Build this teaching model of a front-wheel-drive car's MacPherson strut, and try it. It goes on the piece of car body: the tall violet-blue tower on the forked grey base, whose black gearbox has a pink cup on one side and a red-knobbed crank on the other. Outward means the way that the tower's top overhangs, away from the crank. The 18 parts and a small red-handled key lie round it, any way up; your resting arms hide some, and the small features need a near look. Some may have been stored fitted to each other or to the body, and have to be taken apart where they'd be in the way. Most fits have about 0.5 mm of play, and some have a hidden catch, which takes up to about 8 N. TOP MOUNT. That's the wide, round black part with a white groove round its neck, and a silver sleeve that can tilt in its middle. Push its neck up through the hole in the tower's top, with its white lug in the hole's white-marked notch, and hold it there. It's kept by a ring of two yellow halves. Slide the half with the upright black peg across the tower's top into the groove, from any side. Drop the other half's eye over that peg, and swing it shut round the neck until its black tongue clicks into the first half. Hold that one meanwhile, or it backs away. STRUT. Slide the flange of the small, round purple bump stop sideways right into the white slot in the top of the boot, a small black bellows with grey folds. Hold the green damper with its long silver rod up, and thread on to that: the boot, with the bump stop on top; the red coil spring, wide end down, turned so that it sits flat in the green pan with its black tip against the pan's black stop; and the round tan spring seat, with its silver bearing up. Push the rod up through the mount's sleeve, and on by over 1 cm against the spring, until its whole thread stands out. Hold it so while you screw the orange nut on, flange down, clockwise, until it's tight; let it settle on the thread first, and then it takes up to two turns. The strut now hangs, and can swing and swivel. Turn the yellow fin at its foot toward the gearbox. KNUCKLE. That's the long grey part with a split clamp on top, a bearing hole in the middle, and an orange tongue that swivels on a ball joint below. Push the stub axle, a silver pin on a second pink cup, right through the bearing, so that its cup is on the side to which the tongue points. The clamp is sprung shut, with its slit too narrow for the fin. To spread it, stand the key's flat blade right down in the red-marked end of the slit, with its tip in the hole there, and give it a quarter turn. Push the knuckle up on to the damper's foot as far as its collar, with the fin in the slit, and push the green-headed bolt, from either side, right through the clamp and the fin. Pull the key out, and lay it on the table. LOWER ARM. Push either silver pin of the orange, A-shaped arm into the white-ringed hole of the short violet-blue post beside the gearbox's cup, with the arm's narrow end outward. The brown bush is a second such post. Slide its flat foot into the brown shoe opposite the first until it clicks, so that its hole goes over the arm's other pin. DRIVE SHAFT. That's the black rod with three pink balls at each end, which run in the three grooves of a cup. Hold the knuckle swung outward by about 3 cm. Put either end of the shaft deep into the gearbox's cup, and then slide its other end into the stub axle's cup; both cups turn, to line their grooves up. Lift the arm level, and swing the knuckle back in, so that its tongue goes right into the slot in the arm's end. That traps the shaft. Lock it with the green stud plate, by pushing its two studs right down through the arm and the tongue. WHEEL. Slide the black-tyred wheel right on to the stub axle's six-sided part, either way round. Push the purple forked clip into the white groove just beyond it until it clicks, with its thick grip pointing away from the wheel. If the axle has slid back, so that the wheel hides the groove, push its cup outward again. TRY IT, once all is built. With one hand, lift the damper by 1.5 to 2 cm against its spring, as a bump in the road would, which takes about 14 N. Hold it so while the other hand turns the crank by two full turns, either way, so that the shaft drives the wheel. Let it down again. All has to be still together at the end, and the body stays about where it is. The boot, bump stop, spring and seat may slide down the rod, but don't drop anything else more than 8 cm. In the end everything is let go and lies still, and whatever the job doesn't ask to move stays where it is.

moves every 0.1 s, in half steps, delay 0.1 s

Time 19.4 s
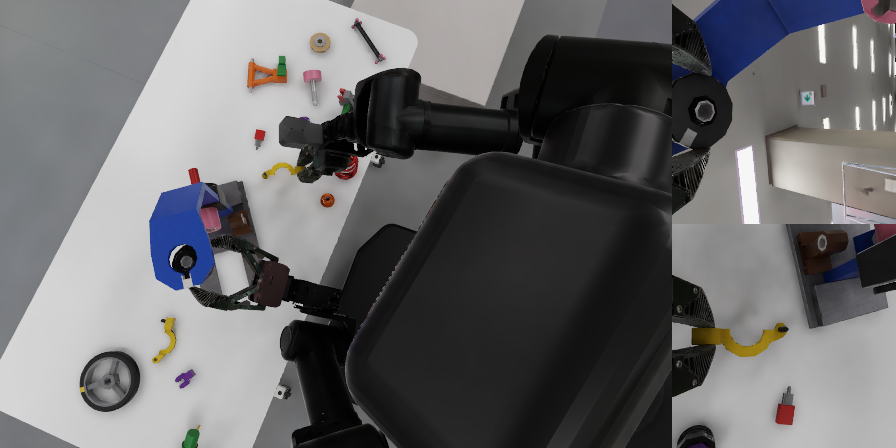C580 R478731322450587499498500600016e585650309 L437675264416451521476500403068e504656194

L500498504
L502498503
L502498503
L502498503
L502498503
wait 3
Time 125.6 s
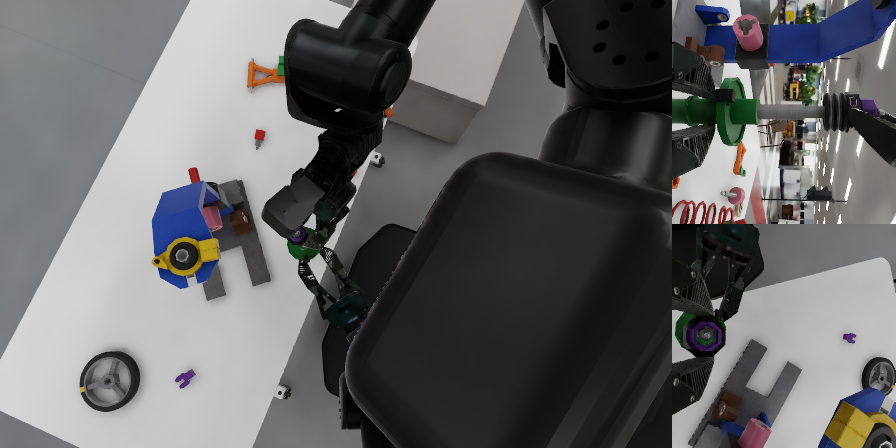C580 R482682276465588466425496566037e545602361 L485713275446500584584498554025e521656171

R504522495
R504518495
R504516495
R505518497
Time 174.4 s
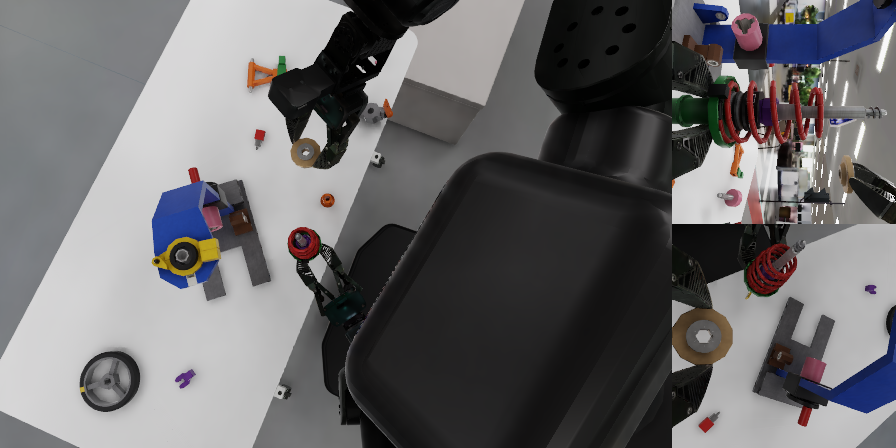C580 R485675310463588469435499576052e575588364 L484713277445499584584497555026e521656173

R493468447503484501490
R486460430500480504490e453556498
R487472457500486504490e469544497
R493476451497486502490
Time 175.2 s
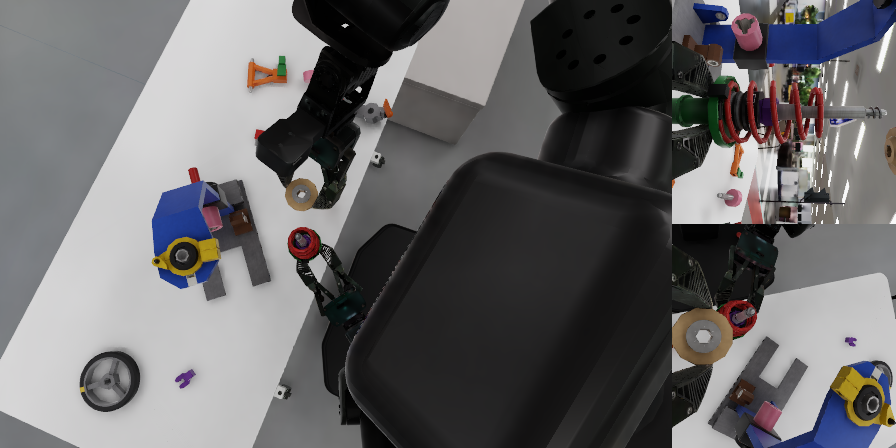C580 R484665288471588462420500560052e557602362 L484713277445499584584497555026e521656173

R492488449501478502490e439500493
R493486447501476502490e439492493
R493500467501478502490
R493514479501480502490
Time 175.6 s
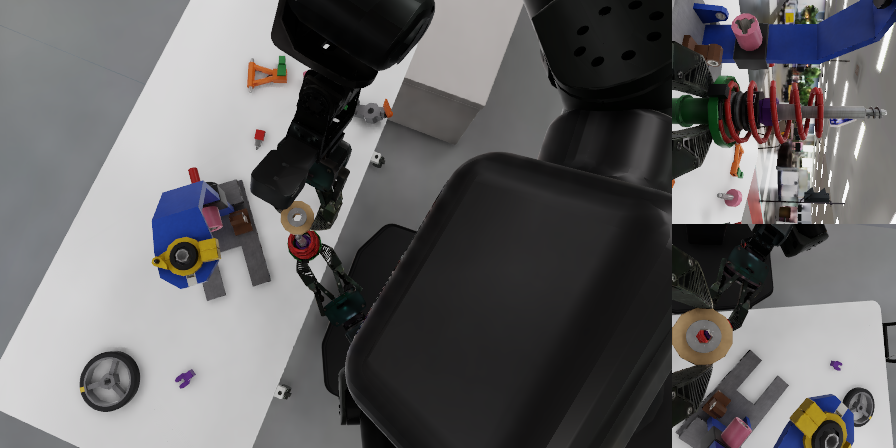C580 R483663279477588458412499548052e547603361 L484713277445499584584497555026e521656173

R503520480502482499490
R502514483500484500490e485484502
R500508488500488500490e491480505
R498510501503492501490
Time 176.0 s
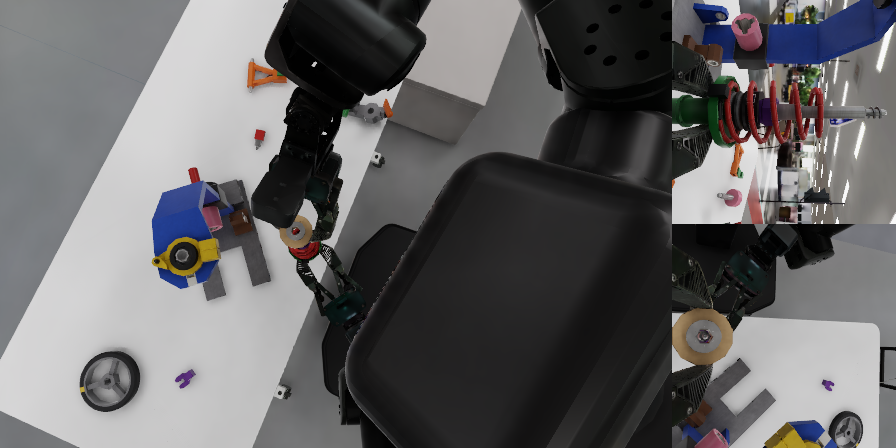C580 R483667274482588456407500536052e544603361 L484713277445499584584497555026e521656173

R495508496501492502490
R498510492500490500490
R498510492500490500490
R498506497500494500490
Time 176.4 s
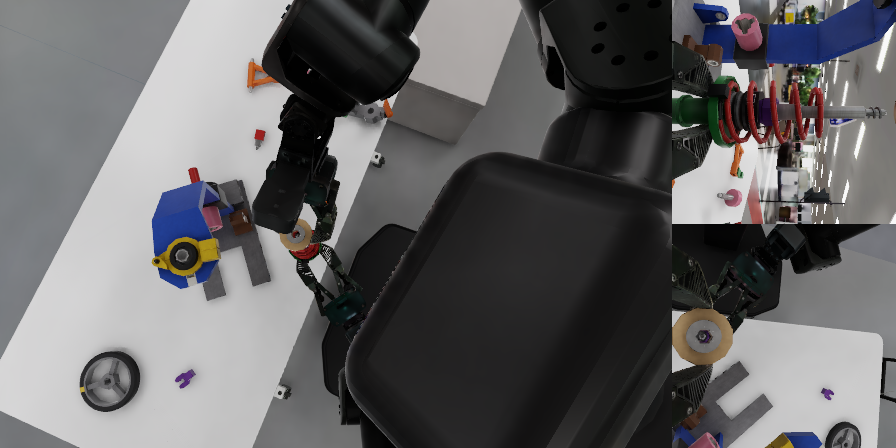C580 R483669273485588455405499530052e542602361 L484713277445499584584497555026e521656173

hold
R496498500
R497498499
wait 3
R499504503
R500510504501500497490
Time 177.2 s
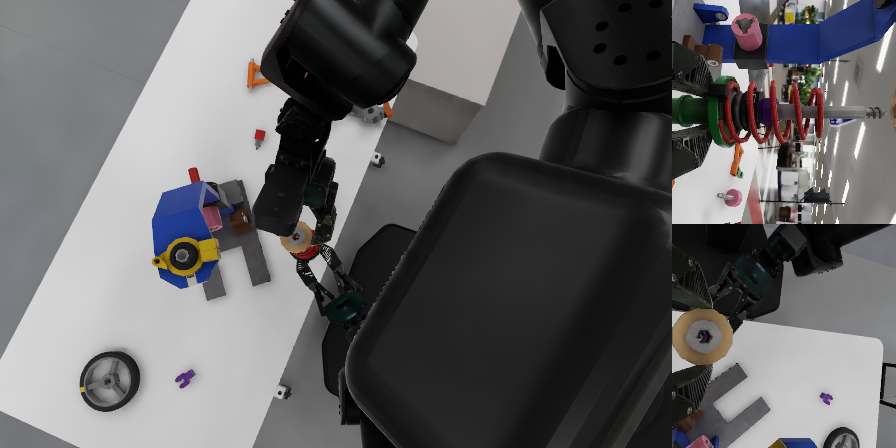C580 R483670273486588455404499528052e542602360 L484713277445499584584497555026e521656173

R505510504
R501506502
hold
hold
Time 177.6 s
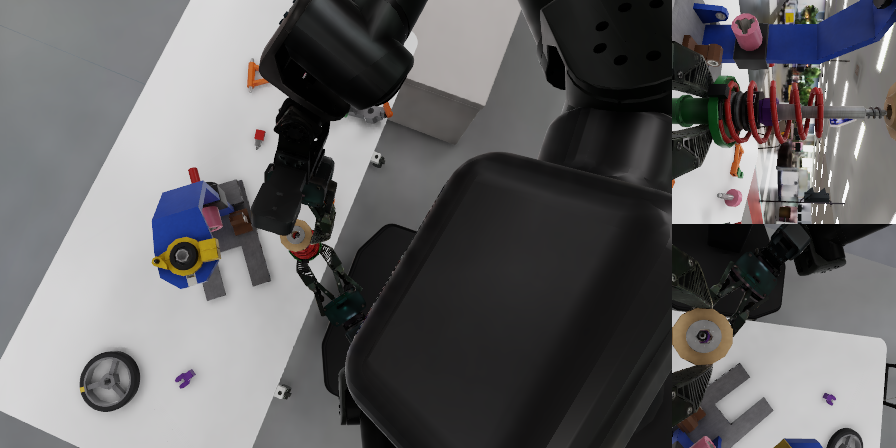C580 R483671274487588455404500528052e542602360 L484713277445499584584497555026e521656173

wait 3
R502502499
R502504499
R504506500
R503508501
R503510501
R503510501
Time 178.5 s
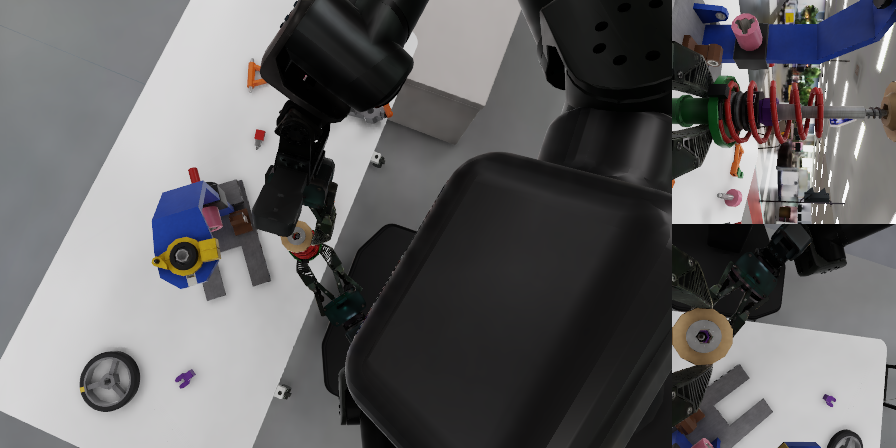C580 R483672273487588455404500528052e542602360 L484713277445499584584497555026e521656173

R501510502
R502510503
R502510503
R502508503
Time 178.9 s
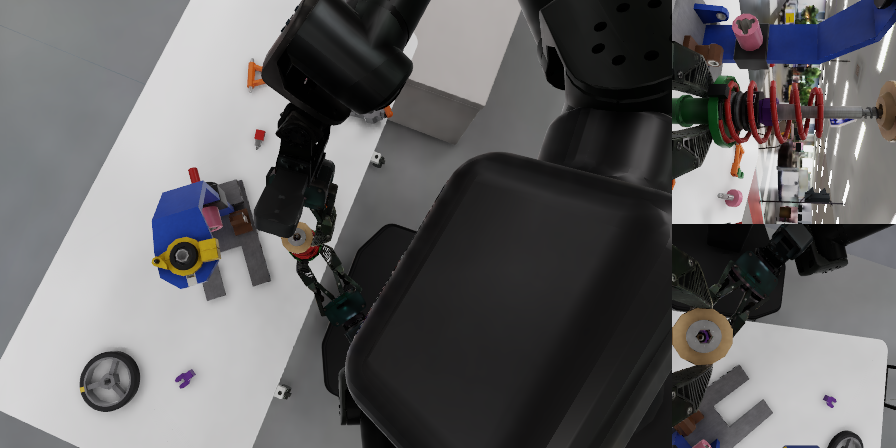C580 R483674273487588455404500528052e542603360 L484714277445499584584498555026e521656173

R502504503
R502504503
R502504503
R502504503
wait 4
R500504500
R500504500
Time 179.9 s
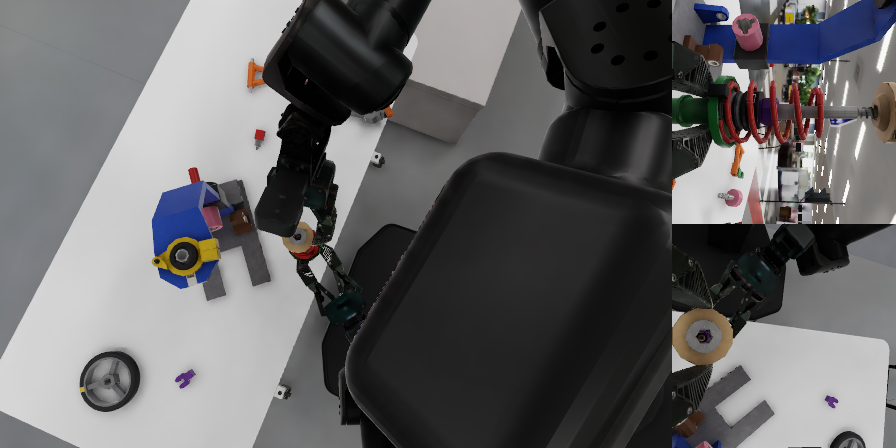C580 R483674273487588455404500528052e543603360 L484714277445499584584498555026e521656173

R502504499
R502504499
R500504500
R499502498
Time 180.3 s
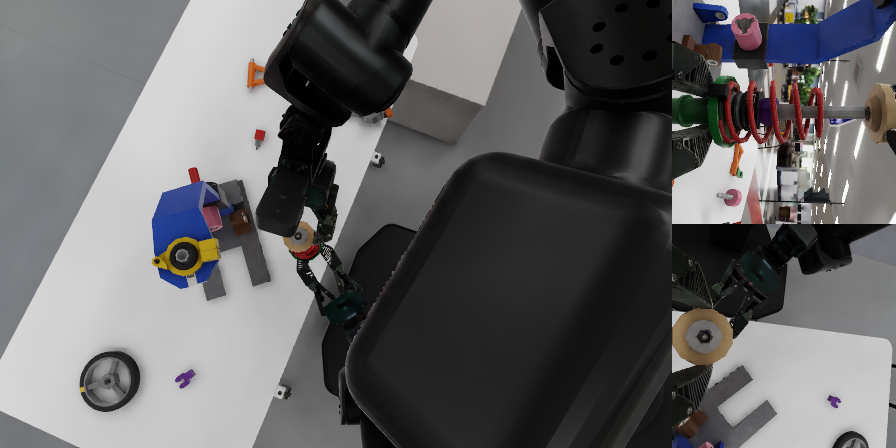C580 R483676274487589455404500529052e543603360 L484713277445499584584497555026e521656173

R499502498
R498502497
R500504496
R500504496
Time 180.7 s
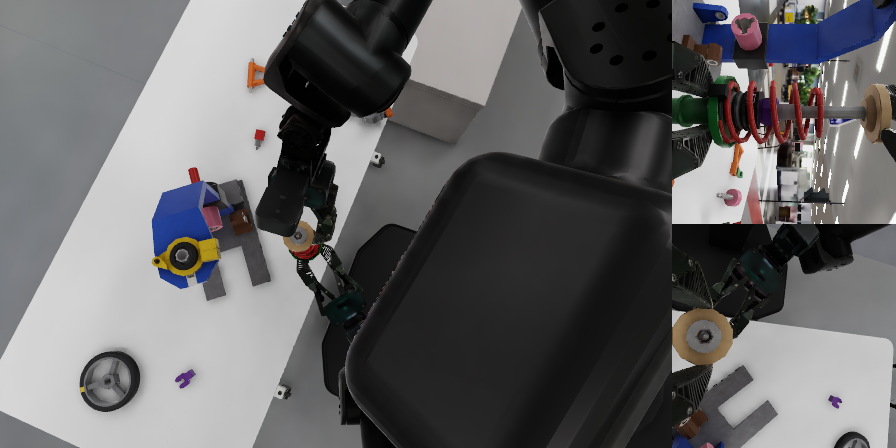C580 R483677274487589455404501529052e543603360 L484713277445499584584497555026e521656173

R502502495
R503502496
R501504497
R501504497
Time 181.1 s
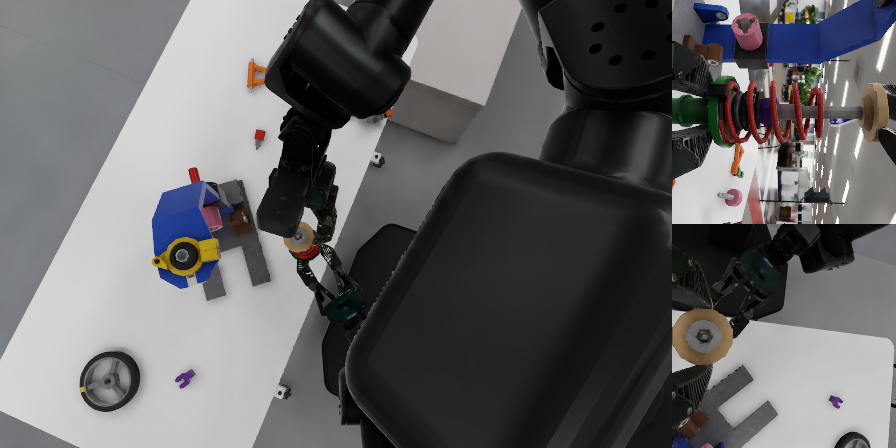C580 R483677274487589455404500529052e543604360 L484713277445499584584498555026e521656173

R500502500
R499502498
R499504498
R498504497
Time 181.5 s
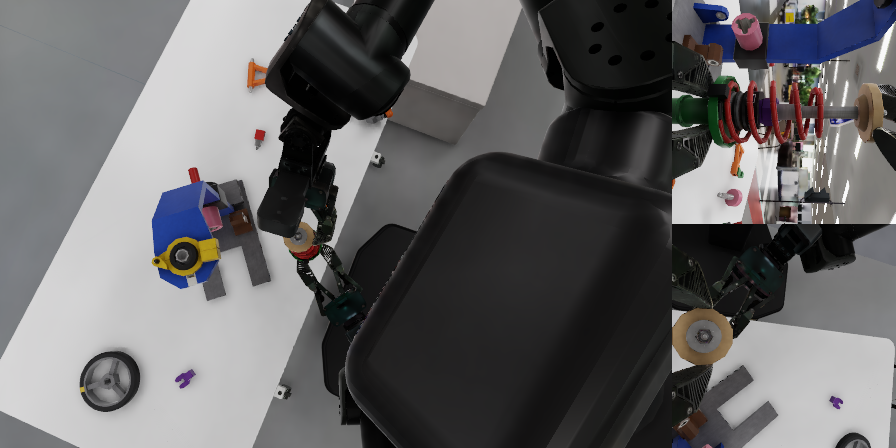C580 R483678274487588455404500529052e543604360 L484713277445499584584498555026e521656173

R500502496
R500502496
R501502497
hold
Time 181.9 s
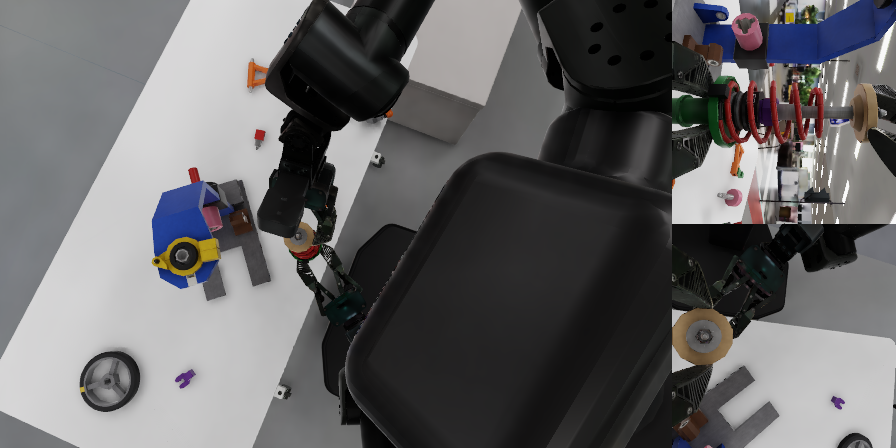C580 R483679274487589455404500529052e543604360 L484713277445499584584497555026e521656173

hold
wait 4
R500500500
R498498501
R498498501501500502514
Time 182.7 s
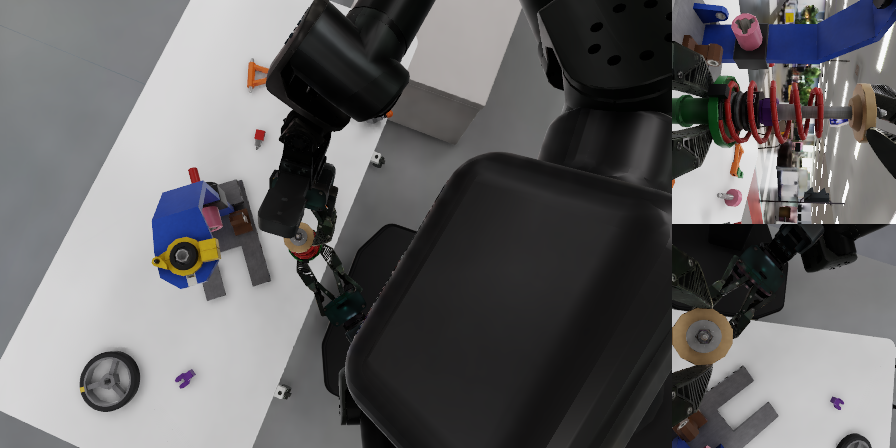C580 R483679274487588455404500528052e544604360 L484713277445499584584497555026e521656173

R498500501501500502512
R498500501500500500510
hold
hold
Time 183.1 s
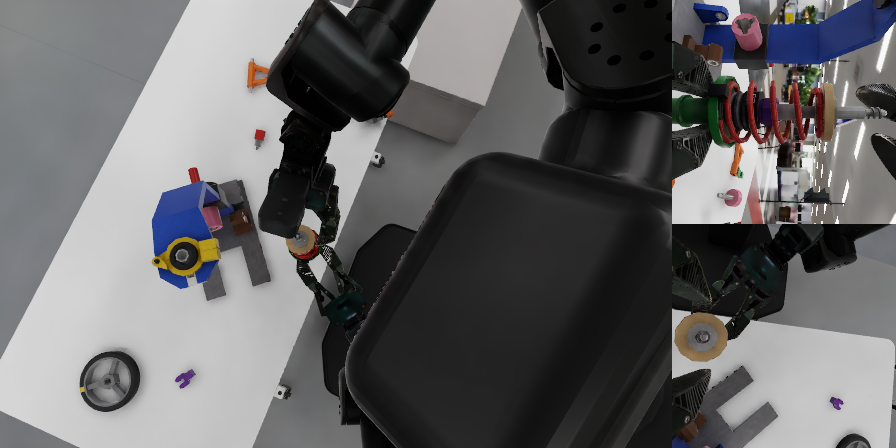C580 R483679274487588455404500528062e544604360 L484713277445499584584497555026e521656173

hold
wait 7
R502484508
R504470516
R505450529503500501500
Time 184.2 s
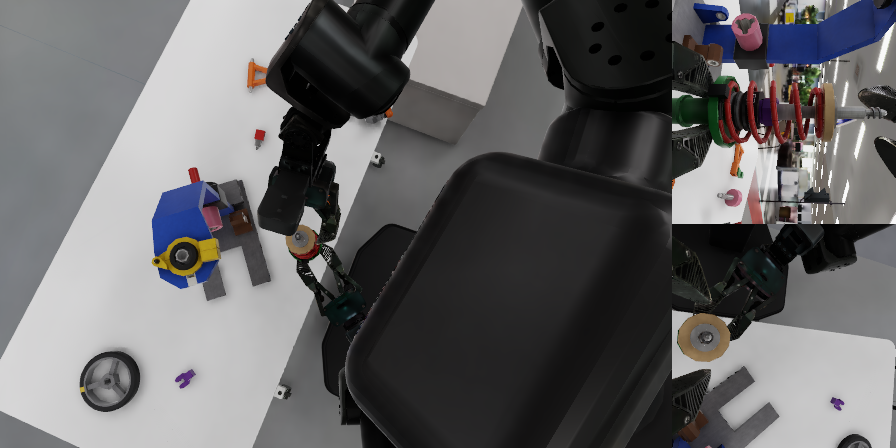C580 R484678275488588455404501528062e545603361 L484713277445499584584497555026e521656173

R508438539503498501500
R511446553505492504500
R516460562506486506500
R524470567506484503500
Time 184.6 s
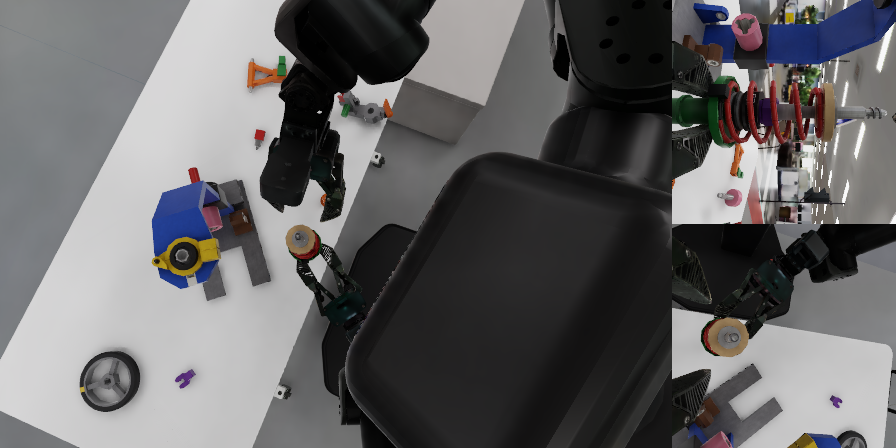C580 R486667283489589456403499523062e552595364 L484713277445499584584497555026e521656173

R515482544505492502500
R516494546506488503493
R526498554509476504493
R523502558508482502494
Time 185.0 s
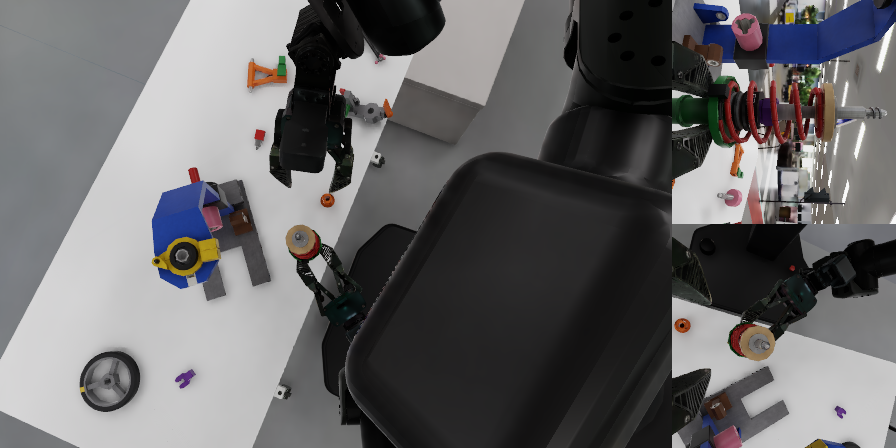C580 R490663293492591459401496510060e563589365 L484713277445499584584497555026e521656173

R517524548508478502495
R517546548512470505500
R524564539512470500500
R521568534512470500500
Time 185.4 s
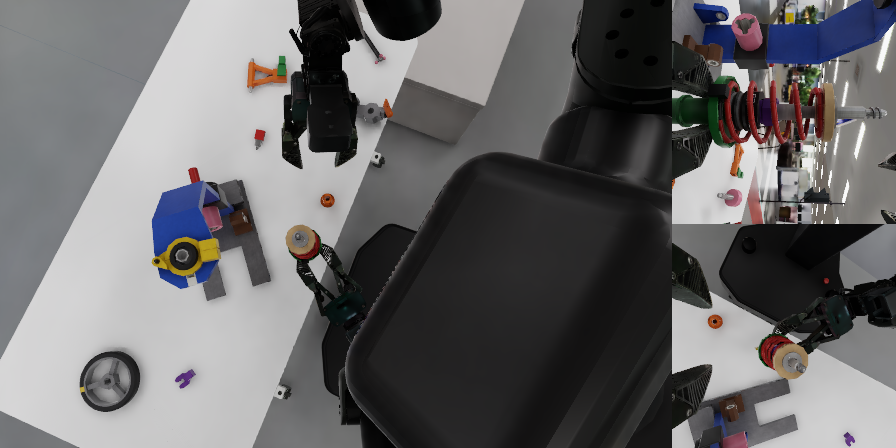C580 R493669304495594465401491490054e570588365 L484713277445499584584497555026e521656173

R514548517507480501500
R515548515504480500500
R513558523508472502500
R512548518507482501500
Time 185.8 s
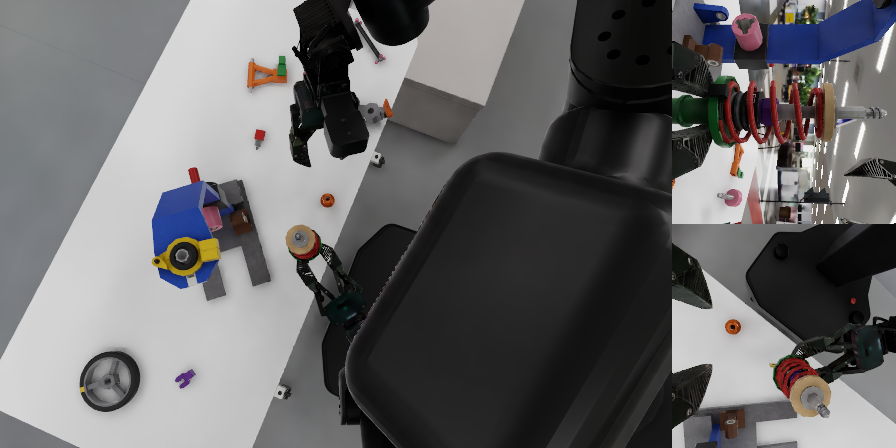C580 R495680309499596472405490471053e570590364 L484713277445499584584497555026e521656173

R513548516507480501500
R513558523509470504500
R513548516505480502500
R513548516505482502495
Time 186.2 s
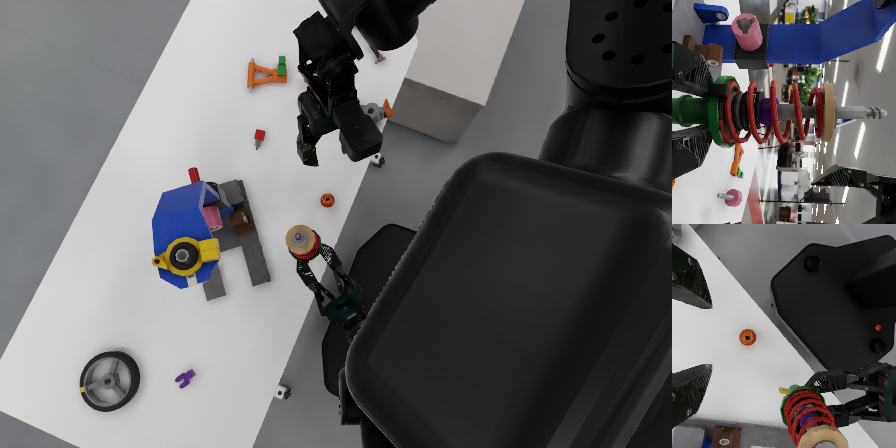C580 R497690314501598478412491454053e568593364 L484713277445499584584497555026e521656173

R510558522509472504495
R512546514507480501500
R510548510505480502500e490528494
R509562516509470504500e485534494
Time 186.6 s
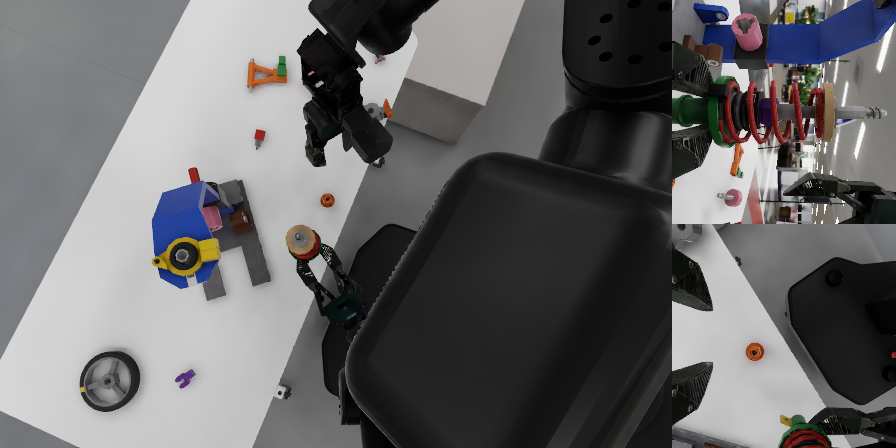C580 R499700319502599485421492440049e565596364 L484713277445499584584497555026e521656173

R511548508504480500500
R504548491504482500495
R495562487509474504495
R502552478505478502500
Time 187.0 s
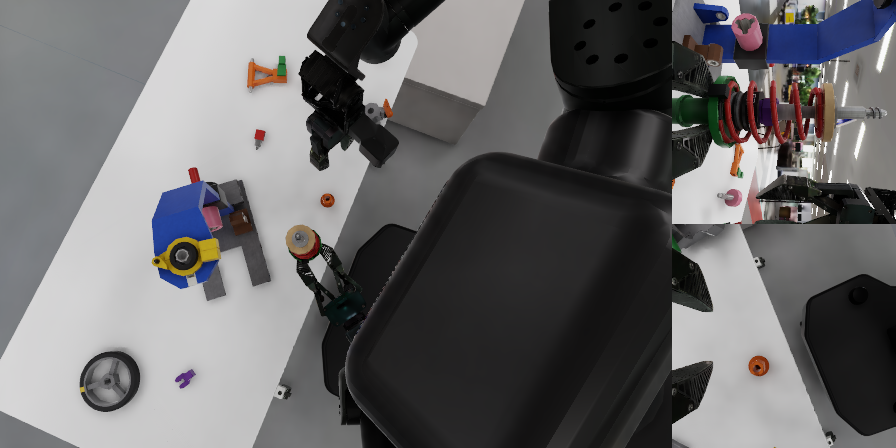C580 R499710321501600492432495427047e562601363 L484713277445499584584497555026e521656173

R497544465503484501495
R487542459504484503500
R490540453503486501500
R491532464503488501500
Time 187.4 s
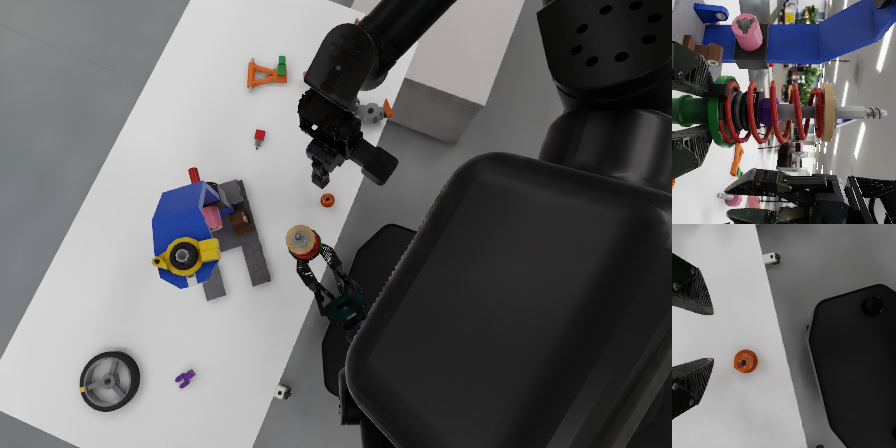C580 R497719315500600496443497418042e555608361 L484713277445499584584497555026e521656173

R494524473500492500500
R497518479500494500500
R497516481
R498514480500496500500
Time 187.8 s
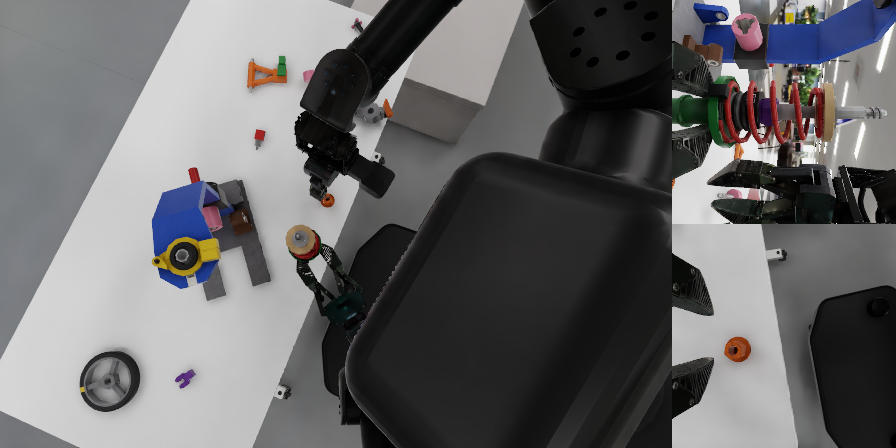C580 R495724311500600497447498415041e551612358 L484713277445499584584497555026e521656173

R497514483
R498512485502496499500
R498512485
R497510486501496502500
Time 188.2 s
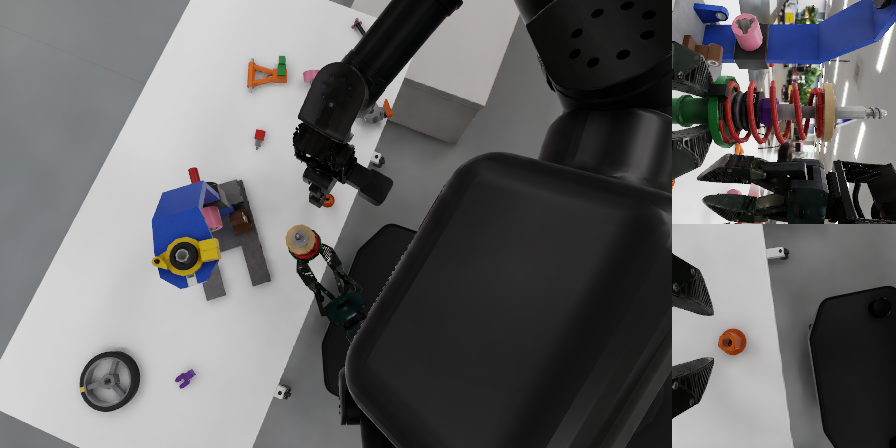C580 R495726308500600498450499414041e548614357 L484713277445499584584497555026e521656173

R499508489
R502506492
R502504495
R500502496
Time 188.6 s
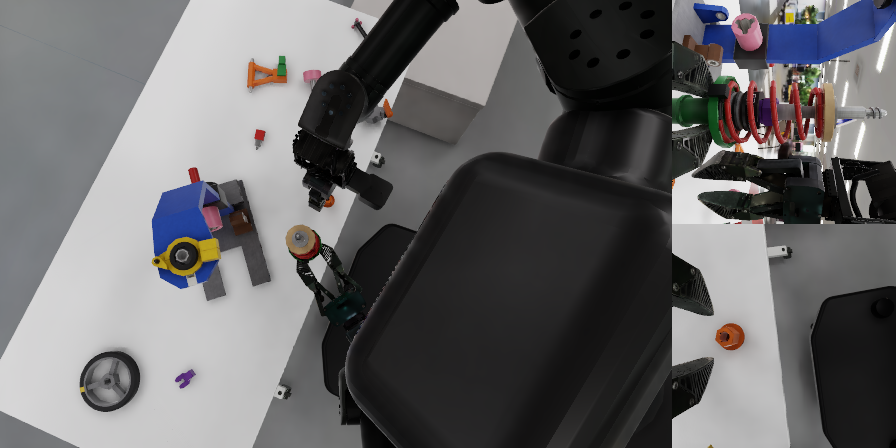C580 R494727307499600499451499413041e547615356 L484713277445499584584497555026e521656173

R500502496
R500500496
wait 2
R503512496499498498500
R503522496499494498500
R504530500502494499500
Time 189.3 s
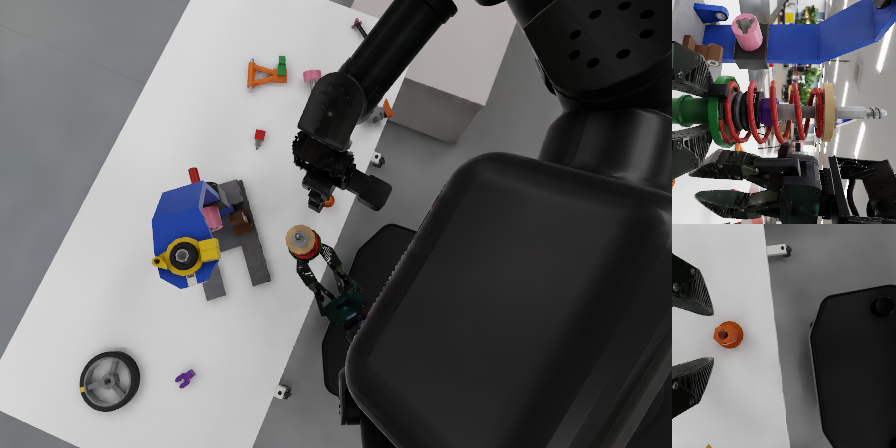C580 R494729306500600499452499412041e547616356 L484713277445499584584497555026e521656173

R504532500502496499500
R505528497
R502518499500496500500
R502514499
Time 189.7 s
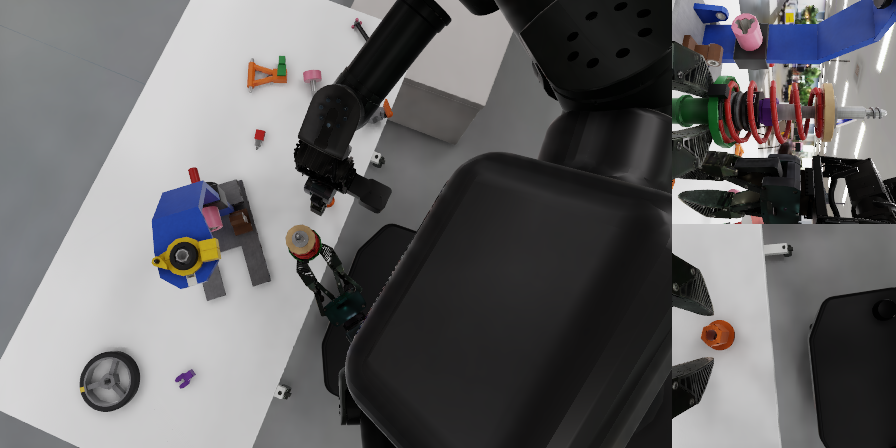C580 R495734306500600499454499411041e545618354 L484713277445499584584497555026e521656173

R501516502
R503516501
R503514501
R502514499
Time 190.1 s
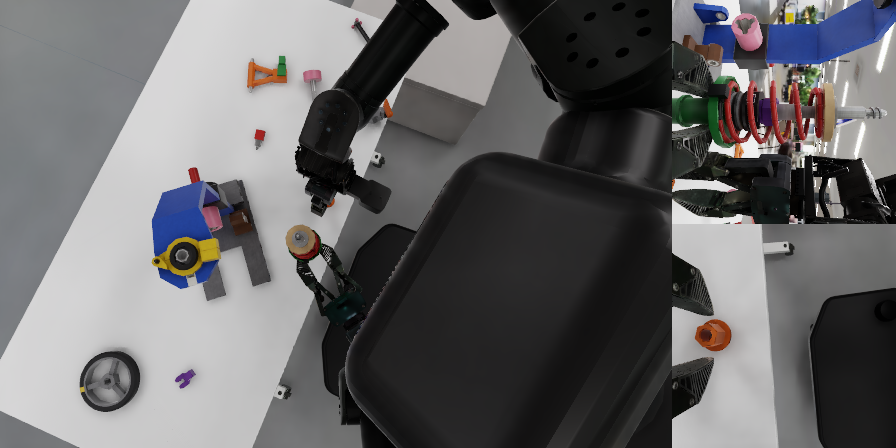C580 R495737306500600499455499411041e544620353 L484713277445499584584497555026e521656173

R500514500
R500508500
hold
R501500502500500500460
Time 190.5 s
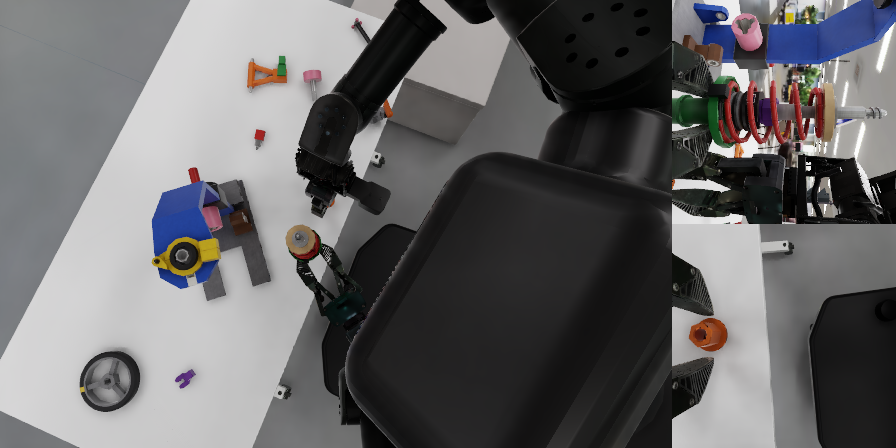C580 R495739306500600499455499411041e544621352 L484713277445499584584497555026e521656173

R501500502500500500460
R501500502500500500469
R501500502500500500478
R501500502500500500478
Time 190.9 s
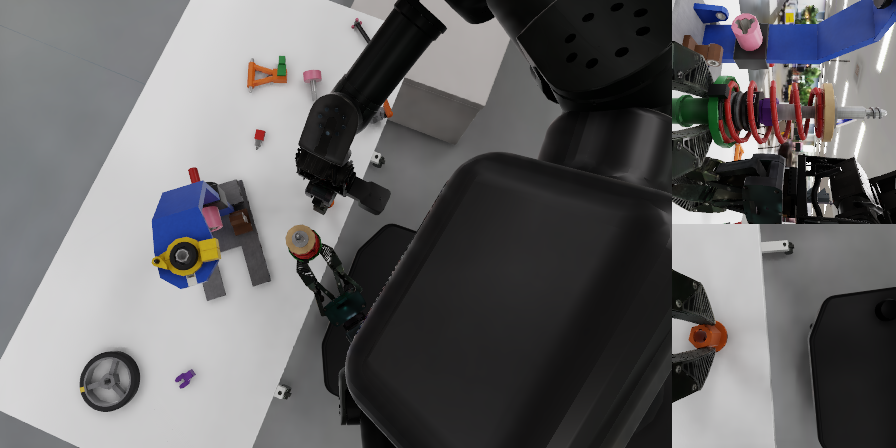C580 R495739306500600499455499411022e544621352 L484713277445499584584497555026e521656173

R501500502500500500478
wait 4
L489498481498498501490
L481498462498496501490
L464502447498494501490
L454500446498494501490
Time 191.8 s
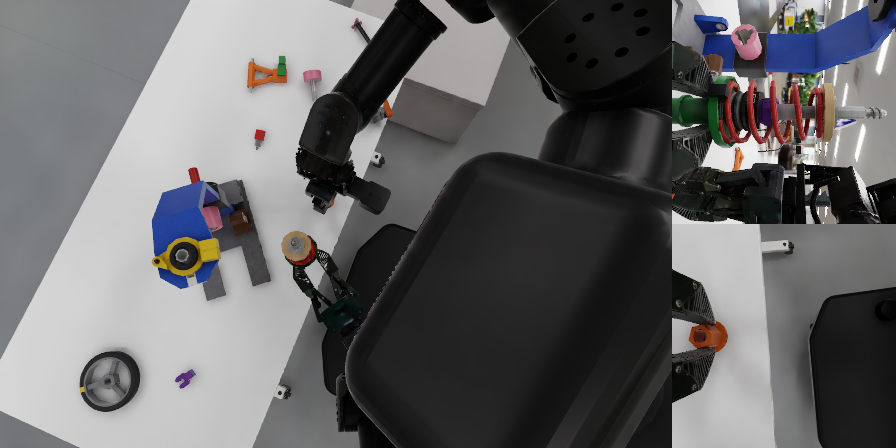C580 R495739306500600499455499411022e544620352 L481713272444499583583498556026e520656170

L458498457
L449498478500496500490
L435498495
L436496499
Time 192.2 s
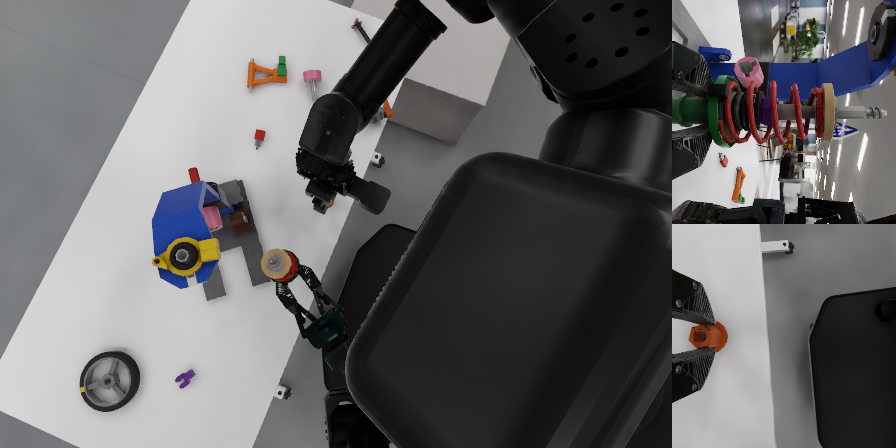C580 R495739306500600499455499411022e544620352 L471713266441500581581498559026e517655165

L435498497499498503490
L431500499
L436500499
L441498501498498501490
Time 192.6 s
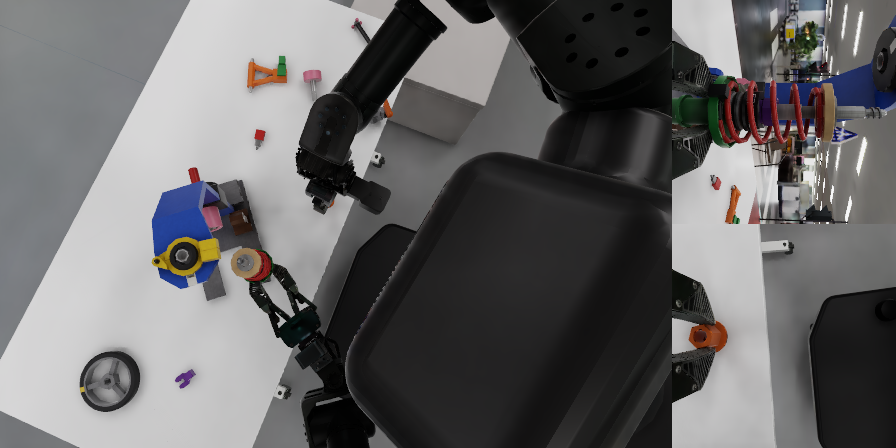C580 R495739306500600499455499411022e544620352 L458713266441499580580498559026e511655167

L447498500
L452496499
L460500497499498503490
L470500499
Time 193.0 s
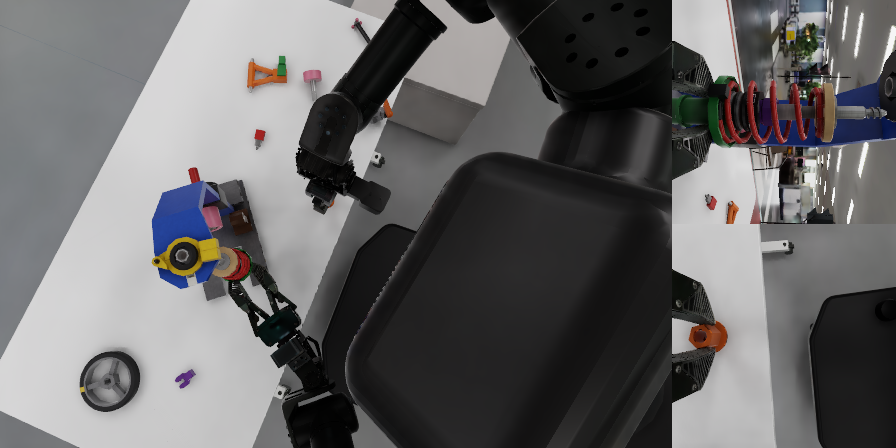C580 R495739306500600499455499411022e544620352 L448713266440500580580499560026e507655168

L478498501
L479498500
L479498500
L481498499
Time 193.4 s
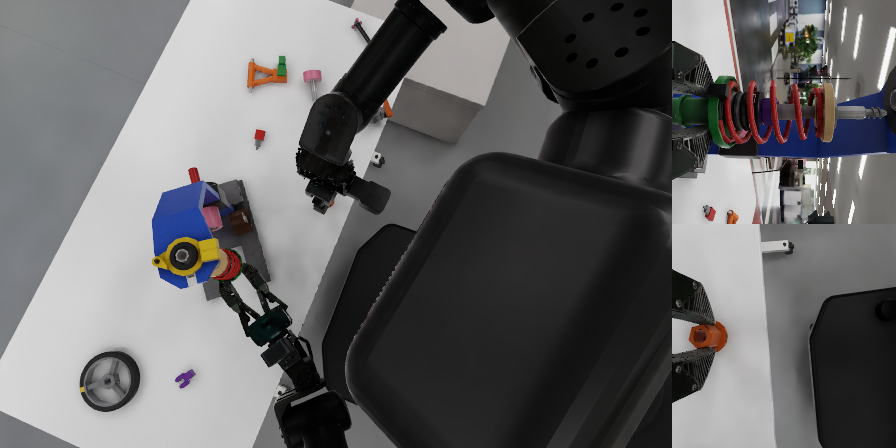C580 R495739306500600499455499411022e544620352 L444713266440500580580500560026e505655170

L481498499
L482498501500498500490
L484496500
L491498500
